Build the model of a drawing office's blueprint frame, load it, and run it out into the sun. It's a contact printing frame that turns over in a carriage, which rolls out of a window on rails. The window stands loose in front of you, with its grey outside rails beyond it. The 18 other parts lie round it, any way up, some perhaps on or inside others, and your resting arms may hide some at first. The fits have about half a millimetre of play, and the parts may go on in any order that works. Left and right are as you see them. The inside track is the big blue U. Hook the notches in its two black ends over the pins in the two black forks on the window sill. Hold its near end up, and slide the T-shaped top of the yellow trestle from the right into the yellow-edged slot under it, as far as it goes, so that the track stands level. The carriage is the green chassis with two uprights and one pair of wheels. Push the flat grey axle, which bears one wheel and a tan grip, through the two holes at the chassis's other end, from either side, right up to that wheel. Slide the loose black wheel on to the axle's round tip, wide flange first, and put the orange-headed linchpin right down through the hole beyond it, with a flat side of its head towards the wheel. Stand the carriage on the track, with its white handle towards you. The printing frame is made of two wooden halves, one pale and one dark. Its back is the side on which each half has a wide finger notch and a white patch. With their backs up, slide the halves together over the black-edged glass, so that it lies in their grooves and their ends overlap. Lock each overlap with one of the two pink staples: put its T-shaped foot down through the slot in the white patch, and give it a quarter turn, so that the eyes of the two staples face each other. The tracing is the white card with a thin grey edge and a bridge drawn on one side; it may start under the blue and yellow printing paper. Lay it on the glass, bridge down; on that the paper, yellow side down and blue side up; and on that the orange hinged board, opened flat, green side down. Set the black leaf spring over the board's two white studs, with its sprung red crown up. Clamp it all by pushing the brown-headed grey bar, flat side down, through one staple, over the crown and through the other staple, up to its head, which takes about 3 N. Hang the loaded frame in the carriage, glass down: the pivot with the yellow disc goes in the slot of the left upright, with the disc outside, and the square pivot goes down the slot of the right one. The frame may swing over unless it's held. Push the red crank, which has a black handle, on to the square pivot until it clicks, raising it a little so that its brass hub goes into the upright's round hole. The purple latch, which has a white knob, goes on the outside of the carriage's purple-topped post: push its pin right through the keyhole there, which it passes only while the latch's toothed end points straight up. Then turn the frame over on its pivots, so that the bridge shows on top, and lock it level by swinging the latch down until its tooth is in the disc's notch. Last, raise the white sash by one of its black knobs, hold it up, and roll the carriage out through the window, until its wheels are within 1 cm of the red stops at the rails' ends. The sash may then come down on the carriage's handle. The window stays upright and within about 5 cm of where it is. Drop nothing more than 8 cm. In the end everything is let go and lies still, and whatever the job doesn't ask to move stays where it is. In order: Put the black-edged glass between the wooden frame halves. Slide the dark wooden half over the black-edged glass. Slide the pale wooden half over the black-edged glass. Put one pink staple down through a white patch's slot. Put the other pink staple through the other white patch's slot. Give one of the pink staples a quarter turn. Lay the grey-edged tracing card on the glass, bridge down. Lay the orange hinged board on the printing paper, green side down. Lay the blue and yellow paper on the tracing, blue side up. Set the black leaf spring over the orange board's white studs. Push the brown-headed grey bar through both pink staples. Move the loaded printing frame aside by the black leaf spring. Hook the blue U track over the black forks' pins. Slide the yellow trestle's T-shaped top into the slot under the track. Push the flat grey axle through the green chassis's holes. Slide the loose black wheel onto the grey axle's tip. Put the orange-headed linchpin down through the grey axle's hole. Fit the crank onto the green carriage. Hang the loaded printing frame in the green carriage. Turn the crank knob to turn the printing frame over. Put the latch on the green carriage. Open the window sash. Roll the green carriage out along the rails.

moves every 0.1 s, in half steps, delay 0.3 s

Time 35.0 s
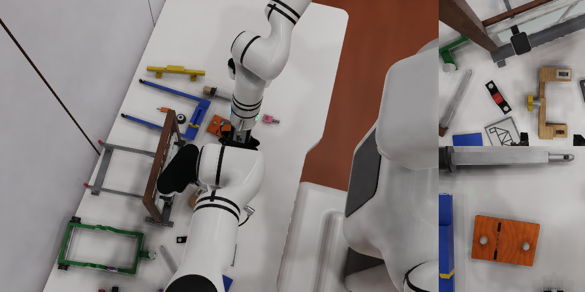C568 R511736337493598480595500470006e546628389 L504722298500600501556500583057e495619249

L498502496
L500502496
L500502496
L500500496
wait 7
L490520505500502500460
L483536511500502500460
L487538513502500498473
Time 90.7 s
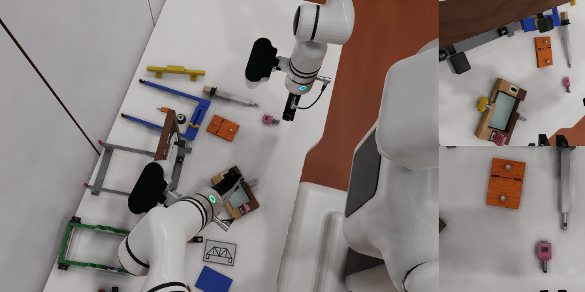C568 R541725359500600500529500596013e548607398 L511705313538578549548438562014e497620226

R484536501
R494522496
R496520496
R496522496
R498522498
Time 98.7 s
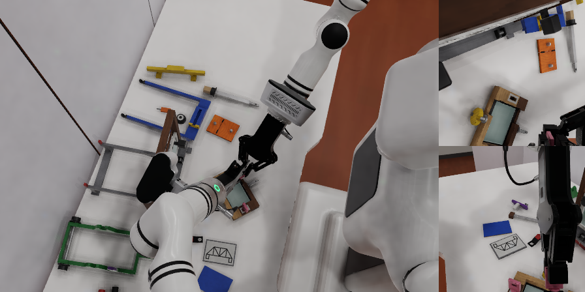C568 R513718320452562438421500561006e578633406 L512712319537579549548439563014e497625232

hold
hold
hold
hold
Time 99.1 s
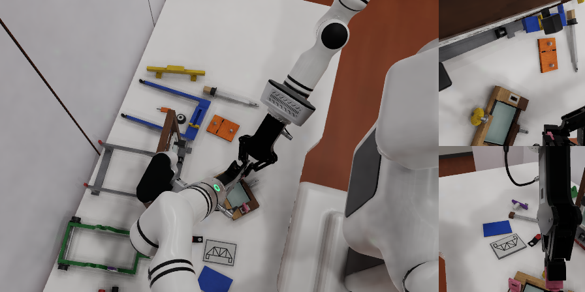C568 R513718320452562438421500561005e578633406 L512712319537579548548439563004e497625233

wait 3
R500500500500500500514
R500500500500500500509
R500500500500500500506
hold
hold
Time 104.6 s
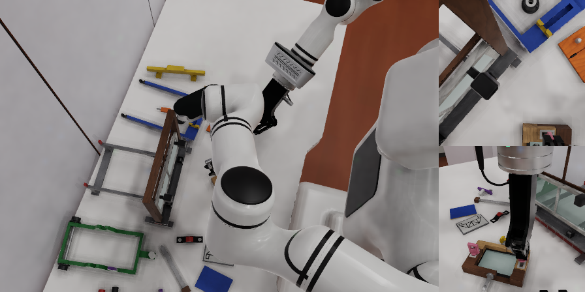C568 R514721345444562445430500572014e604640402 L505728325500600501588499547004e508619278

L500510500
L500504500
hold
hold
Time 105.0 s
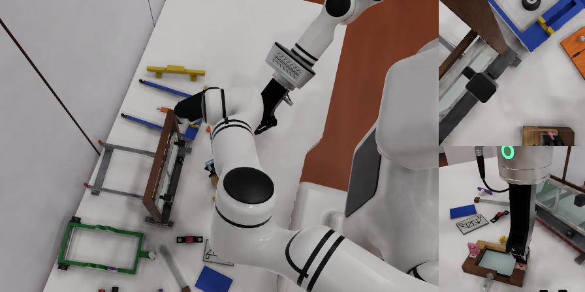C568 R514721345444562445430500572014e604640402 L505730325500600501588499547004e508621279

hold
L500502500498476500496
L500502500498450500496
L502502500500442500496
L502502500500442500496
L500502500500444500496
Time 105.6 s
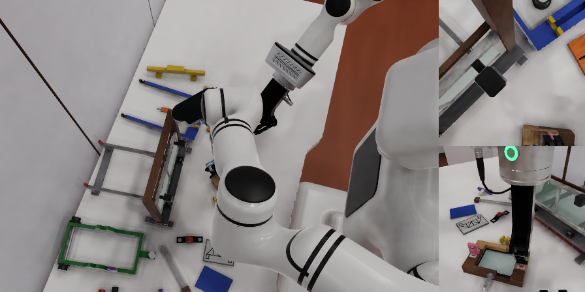C568 R514721345444562445430500572014e604640402 L505730325500600500578500563004e509621279

L502502500500442500496
L502502500500442500496
L502502500500444500496e498510494
L502502500500442498496e498512494
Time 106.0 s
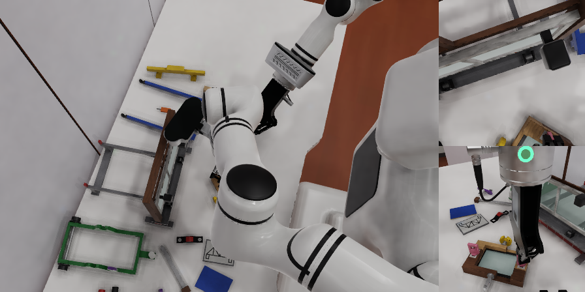C568 R514721345444562445430500572014e604640402 L505730325500600500542500591004e509621279

L502502498500442498496
L502502498500442500496
L502502498500442500496
L502502500500442498496
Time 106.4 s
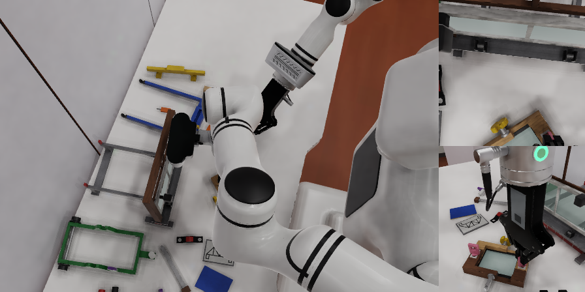C568 R514721345444562445430500572014e604640402 L505730326500600501499499600004e509622279

L502502500500444498496
L502502500500468500496
L502502500500494500496
hold
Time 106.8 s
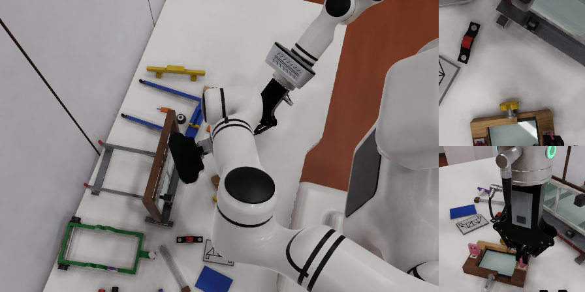C568 R514721345444562445430500572014e604640402 L505730325500600501456500590004e509622279

hold
hold
hold
hold
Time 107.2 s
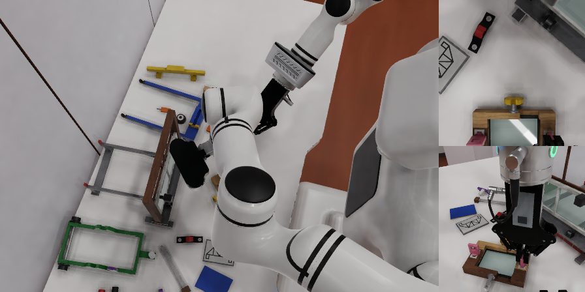C568 R514721345444562445430500572014e604640402 L505730325500600501454499589004e509621279

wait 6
L500502500500500500524
L500500500500500500524
L504476494500500500519
L507452488
L512454469
L523468451
L525480447
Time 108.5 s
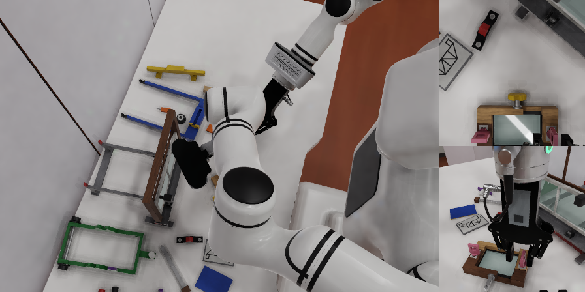C568 R514721345444562445430500572014e604640402 L507727324500600500454500589027e507618277

L508486470
L507496476
L514504473
L516506473e491506481
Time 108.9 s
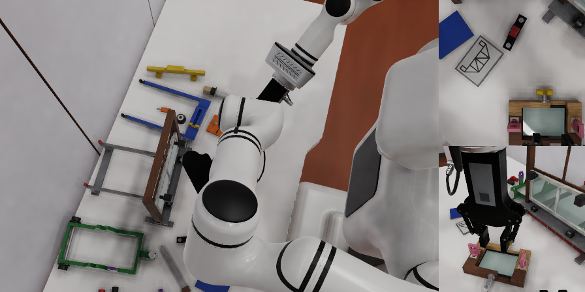C568 R514721345444562445430500572014e604640402 L512722315500600500454500589028e502612271

L509504483e493508484
L509504483
L507502484
L505502488
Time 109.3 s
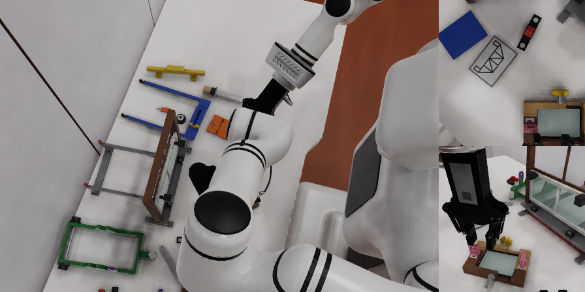C568 R514721345444562445430500572014e604640402 L515723310500600501454500589028e500611268

L505502490
L505502488
L505502488
L502500494
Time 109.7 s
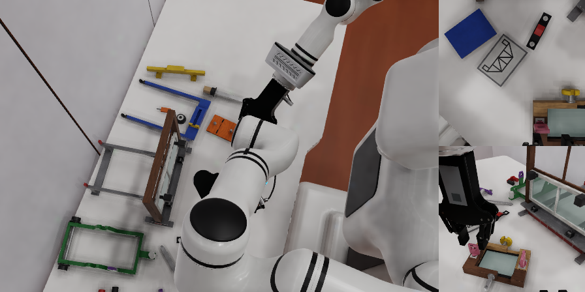C568 R514721345444562445430500572014e604640402 L517724308500600501454500589028e500611267

hold
hold
hold
hold
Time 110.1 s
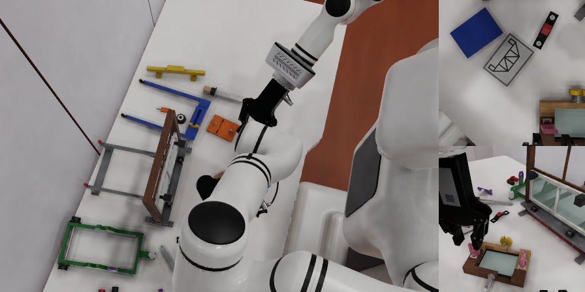C568 R514721345444562445430500572014e604640402 L518724306500600500454500589028e499612266

L494510500500498500500
L490518497
L490520495
L494516498500498500500
L498510500
L500510500
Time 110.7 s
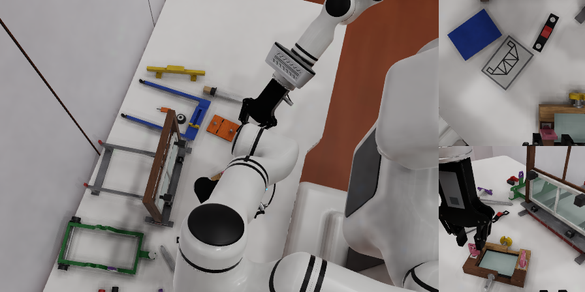C568 R514721345444562445430500572014e604640402 L516727306500600500453500588028e499613266

L500514500
L500516498
L500514498
L500508500
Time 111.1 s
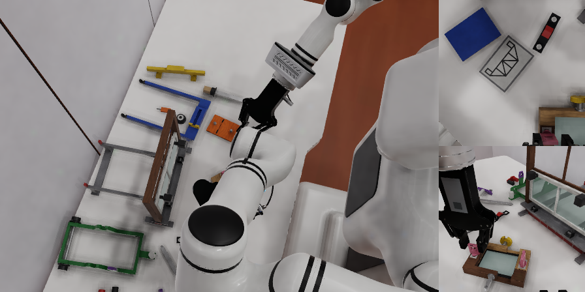C568 R514721345444562445430500572014e604640402 L515729306500600501452499588028e499615266

L500504500
hold
hold
L498502500500500500472
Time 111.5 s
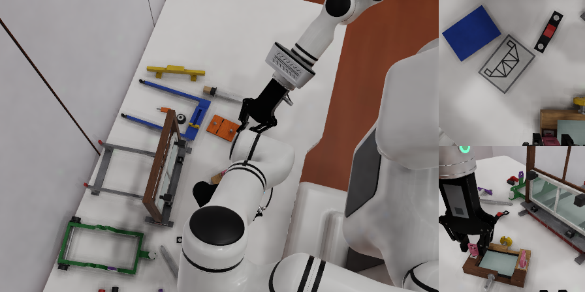C568 R514721345444562445430500572014e604640402 L516731306500600501453499588028e500616266

L500502500500500500472
L500500498498498500482
L500500498498500500482
L500500500500500500482
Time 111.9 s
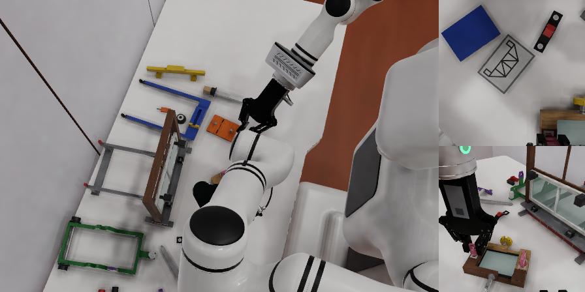C568 R514721345444562445430500572014e604640402 L515731306500600501453499588018e500616266

hold
hold
hold
hold
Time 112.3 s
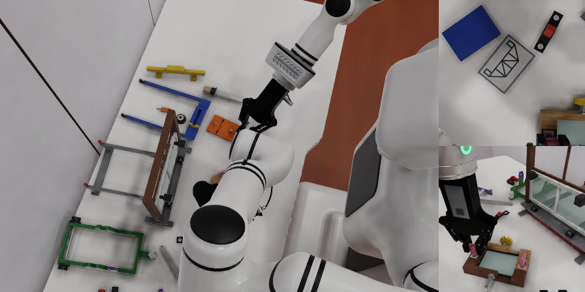C568 R514721345444562445430500572014e604640402 L515731306500600500452500588018e500616266

L500500500500474500490
L500500500500448500490
L500500498500442500490
L500500500500444500490
L500500500500444500490
L500500500500442500490e499520488
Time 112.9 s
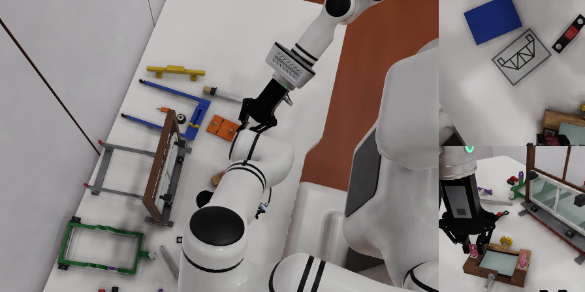C568 R514721345444562445430500572014e604640402 L515731306500600500428500569018e500617265

L500500500500442500490e499522486
L502502496498442500490
L502500498498442500490
L502500498500442498490
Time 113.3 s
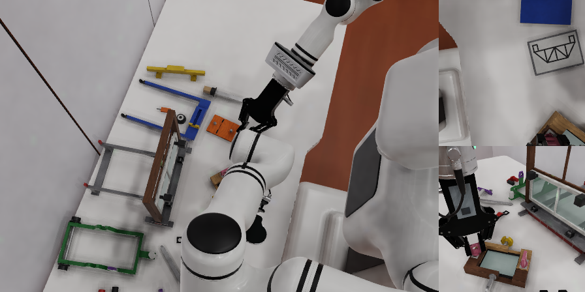C568 R514721345444562445430500572014e604640402 L515731306499600501405499531018e499619264

L502500498500442498490
L500500498500442500490
L500500500500442500490e503522488
L502500500500444500490e503526486
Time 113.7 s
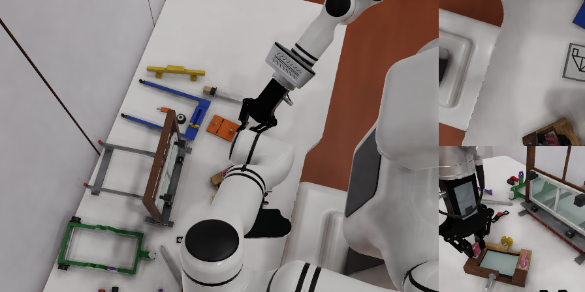C568 R514721345444562445430500572014e604640402 L515731306500600501401500487018e499621263

L502502496498468500490
L502500498498494500490
L502500498
hold
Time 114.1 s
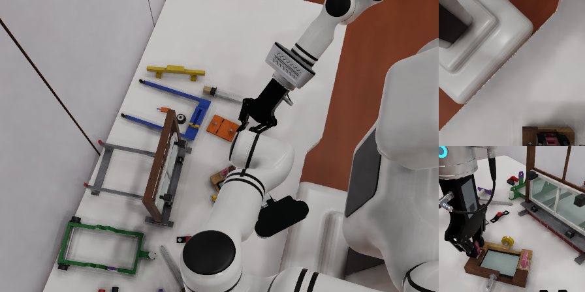C568 R514721345444562445430500572014e604640402 L515731306499600501412500453018e500624261

hold
L500500500500500500537
L500500500500500500537
L496476496500494500530
L493452492500488500510
L479456483500474500500
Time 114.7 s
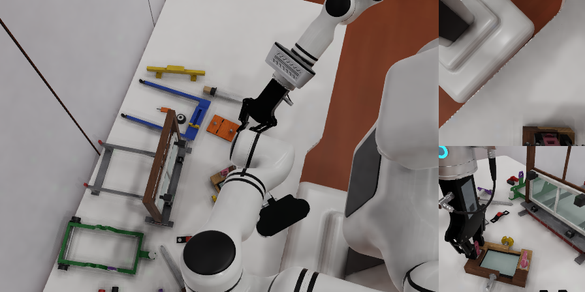C568 R514721345444562445430500572014e604640402 L515731306499600500412500453044e499623260

L472474472500464500500
L470484464500462500500
L468486462500462500500
L465490458498462500500
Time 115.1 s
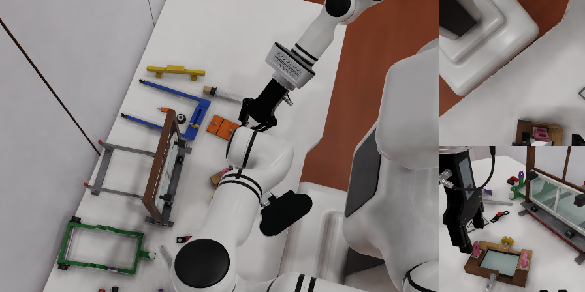C568 R514721345444562445430500572014e604640402 L512724303500600500422500438054e497620256

L465492458500462500500e493506447
L467496458500460500500e497510446
L467502456500462500500
L480500473500478500500
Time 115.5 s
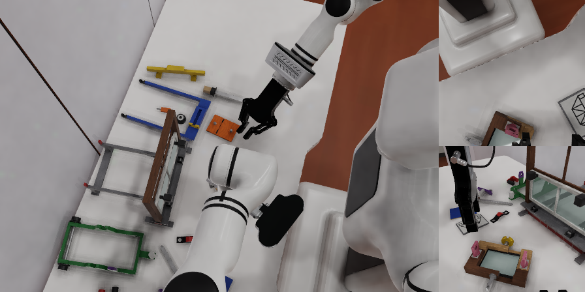C568 R514721345444562445430500572014e604640402 L506722295500600500442500419054e495618247

L483502481500482500500
L483504483500478500500
L481504481500478500500
L487502489502484500500
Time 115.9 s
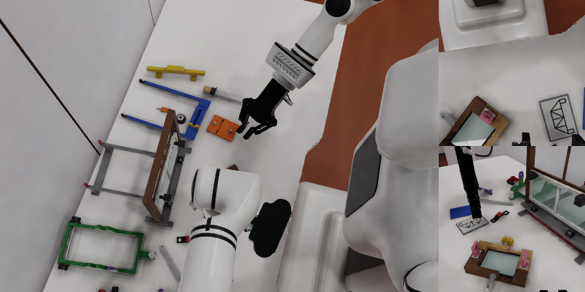C568 R514721345444562445430500572014e604640402 L502722288500600500459500409054e495620240

L489502491502486500500
L489502491500486500500
L489504491500486500500
L491504491500484500500
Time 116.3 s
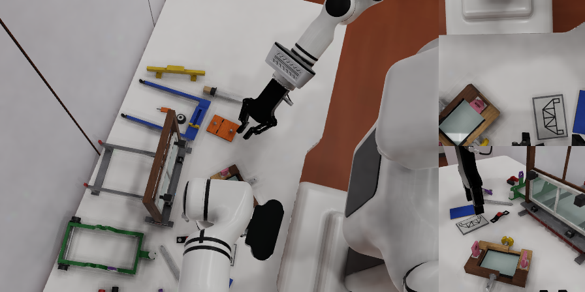C568 R514721345444562445430500572014e604640402 L499723285500600500471500404054e495620236

L491504491500484500500
L490502495502490500500
L494500498
hold
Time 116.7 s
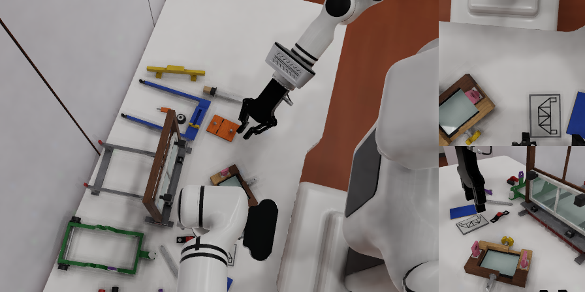C568 R514721345444562445430500572014e604640402 L497724283500600499481499402054e495620235

hold
hold
hold
hold
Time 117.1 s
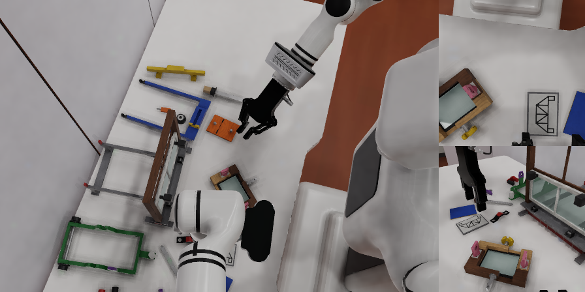C568 R514721345444562445430500572014e604640402 L497724283500600500483500401054e496621233

hold
L518514499
L536530496
L532524494
L526520496
L526524496
L530526494
L518514499
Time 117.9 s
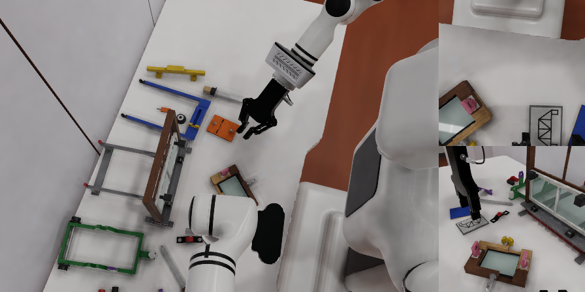C568 R514721345444562445430500572014e604640402 L502728282500600501484501401054e496624233

L510514499
L508518499
L508518497
L504512498
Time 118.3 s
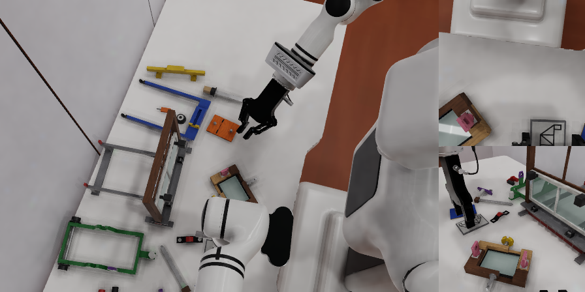C568 R514721345444562445430500572014e604640402 L506732282500600501483501401054e497627234

L502512498
L500514498
L502516496
L502514496
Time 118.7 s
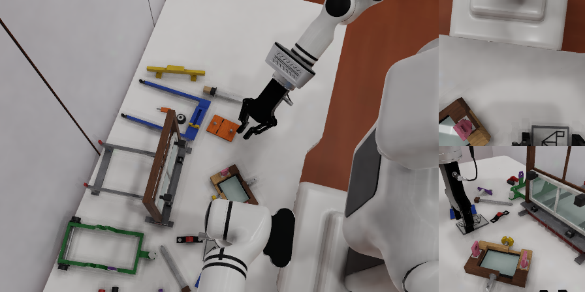C568 R514721345444562445430500572014e604640402 L506735282500600501483501401054e498629234

L502508498
L500504500
hold
hold
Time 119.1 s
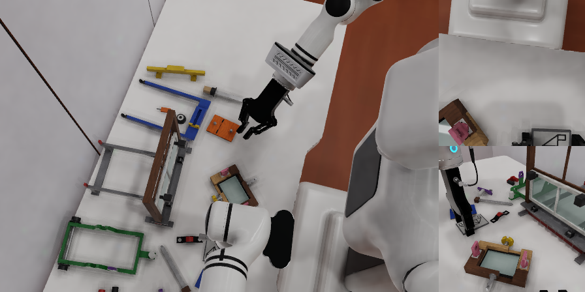C568 R514721345444562445430500572014e604640402 L507737281500600501483501401054e498630234

hold
L502502498498500500460
L502500498498500500460
L502500500500500500460
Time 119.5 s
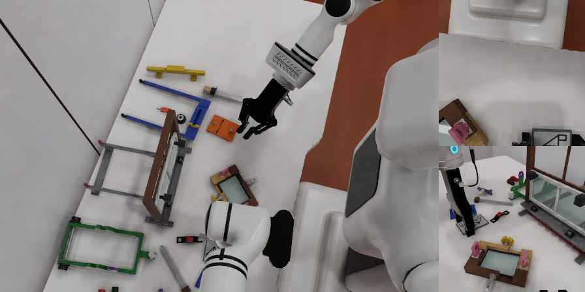C568 R514721345444562445430500572014e604640402 L506737282500600501483501401054e498630234

L500500498500500500460
L500500498500500500460
hold
hold
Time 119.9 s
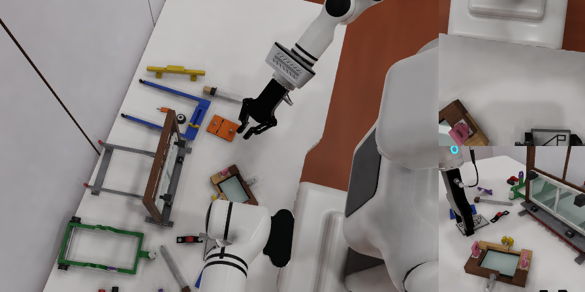C568 R514721345444562445430500572014e604640402 L507737282500600500483500401047e498630234

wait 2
R499486488503490512540 L502476500502498496490
R497470478504480524540 L502450504504496494490
R498464470502478526529 L499444512513490485490
R498464472500480526509 L501450516517488477490
R498462472498478528500 L501456514520482473490
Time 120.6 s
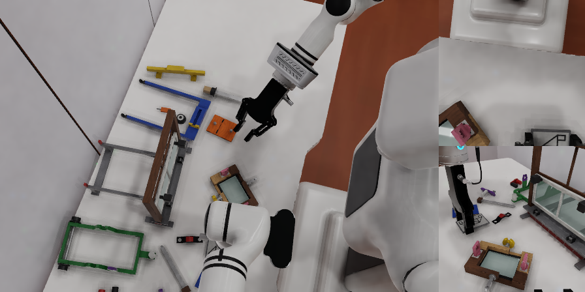C568 R513718343442558442425491566045e605642400 L508732282503600502485503401047e498628232

R498464470498478528500 L505458518522482473490
R498462470496478528500 L505460516524482473490
R498460470496478528500 L507460518524482473490
R496460472494478528500 L505460516524480473490
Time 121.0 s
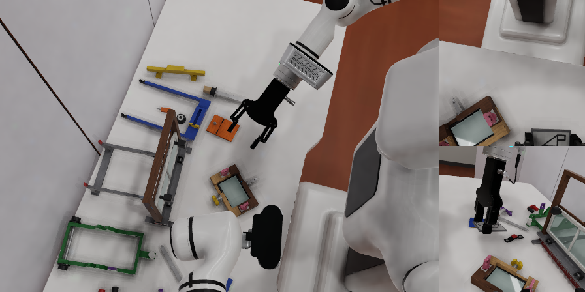C568 R513711338442547433419473552054e608647395 L509723286520596518494519402047e499624223

R494460470494478528500 L507458518524482475490
R494460470492478528500 L509460517524482475490
R496458470492476528500 L509458519526484476490e530532468
R494460470490476527500 L509460517526484476490e532536472
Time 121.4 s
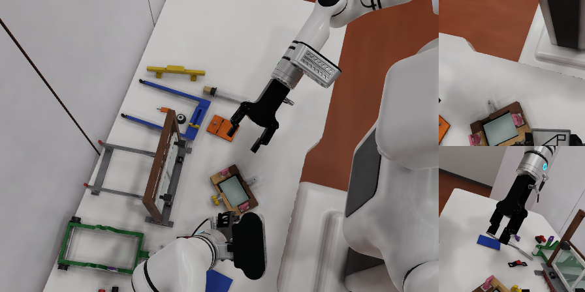C568 R512703332445533423419457539054e604651392 L510714291533587537510536407047e503626214

R494458470488476527500 L513460519528484476490
R496456470486476527500 L513458521528484476490
R496456470486476527500 L511458523527484478490
R494456468486476527500 L511458523529486480490
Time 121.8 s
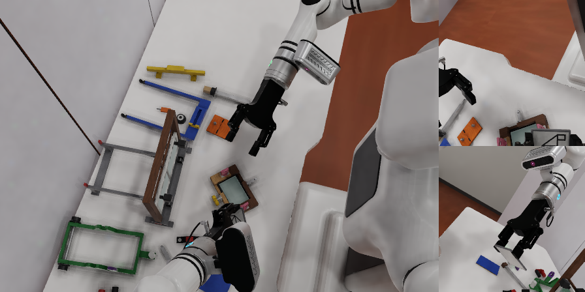C568 R512696327454518413423443528054e594654390 L511705295541571557526551418047e509631208

R494456468486476527500 L509458521531486480490
R497472480491486515500 L509456521531484480490
R499486490496494504500 L511456523531484480490
L509456523531486482490
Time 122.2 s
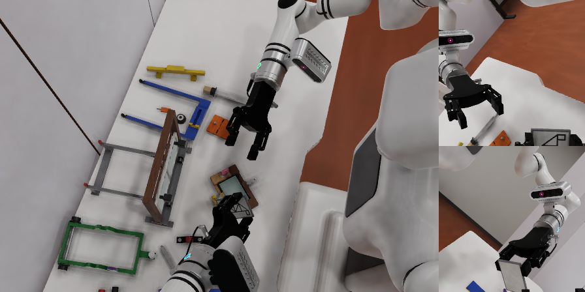C568 R511688322467503406432430522054e582655388 L513697299543552574542562433047e515638204

L509456523533486482490
L507458520531486484490
L507466516525488488490
L503470514521490491490
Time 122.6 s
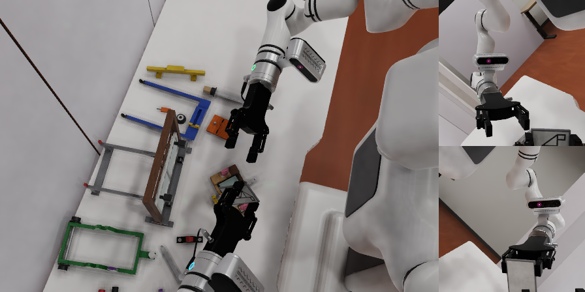C568 R511686321470501405432429521054e577655386 L514688303539528588555569453047e522645203

L501482508512494495490
L502486506510496495490
L500484506512496495490
L501482508512496495490
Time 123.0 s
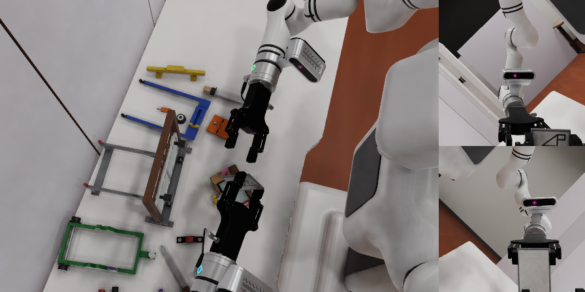C568 R511686321470500405432429521054e576655386 L516683306535513593562571466047e528650204

L501482508510494497490
L500484508510494497490e521520509
L500484508512494497490e519520513
L504490506508498497490
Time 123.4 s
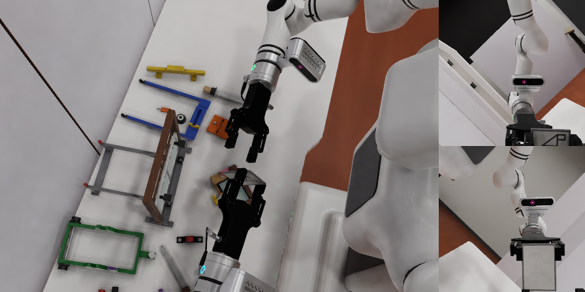C568 R511686321470500405432429521054e576655386 L516680307532506594565571473047e530653205

L502496502
hold
hold
hold
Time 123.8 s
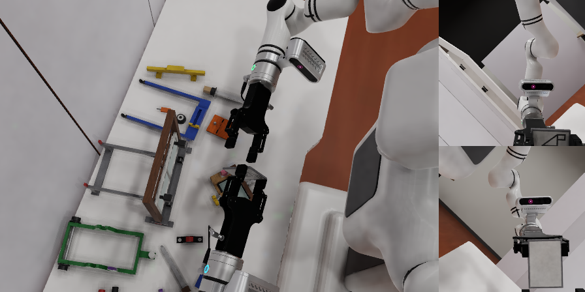C568 R511686321470500405432429521054e577655386 L516678308530500595567571479047e533655206

R497498484
R496496470
R498500468498500500500
R499502480
R499502484
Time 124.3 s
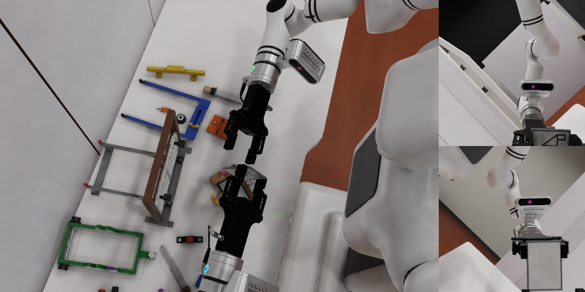C568 R510685318470500405433429522054e577655386 L516678308530500595567571479047e533655206

R499502484
R499504482
R499504490
R499504490
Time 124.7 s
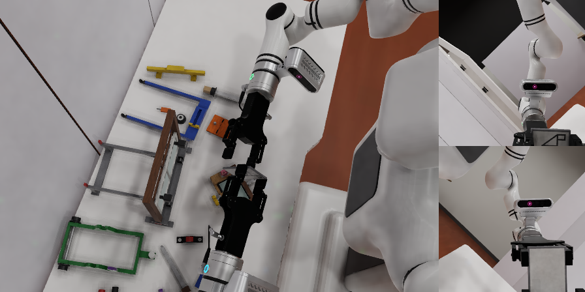C568 R509685314469499405433429522054e578657384 L516678308530500595567571479047e533655206

R499504488
R499502484
R499504488
R500504494
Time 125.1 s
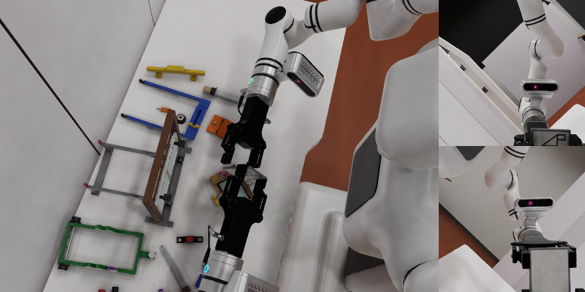C568 R509685312469499405433429523054e578657384 L516678308530500595567571479047e533655206

R502504498
R502504500
R502504500
R502504500
